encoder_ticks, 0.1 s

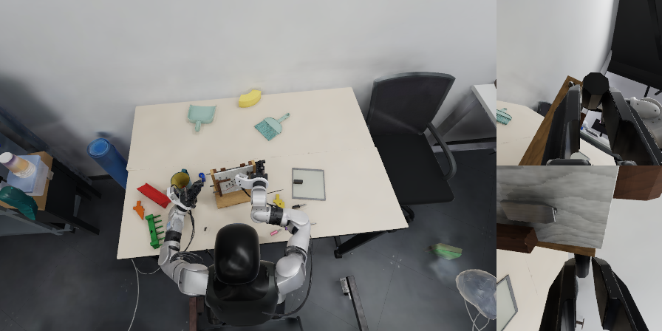R joints -77 -32 65 -10 -62 80 57, 418 -73 203, 96 -8 -26, 27 4 96, 14. L joints -36 43 -18 31 -96 -3 -72, 347 164 196, 48 -61 63, -87 -23 43, 18. Camera -85 -32 1110, 48 0 -88, -3 -100 -2
1167,1685,2783,1930,1348,2959,2694,14,1640,2537,1841,2406,953,2019,1225,18

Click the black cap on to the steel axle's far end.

1167,1685,2783,1930,1348,2959,2694,0,1608,2479,1861,2447,936,2018,1240,0
